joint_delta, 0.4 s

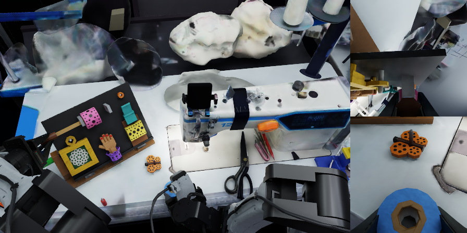R joints 70 100 22 39 35 25, 209 75 17, 76 40 -51, 46 -89 0, 48. L joints 52 94 66 -36 61 -57, 331 395 174, 81 -37 -45, 55 27 79, 17. Camera -95 109 820, 58 -7 -81, -13 -99 0

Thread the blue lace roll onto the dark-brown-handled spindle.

R488364549326478519486 L500500500500500500495
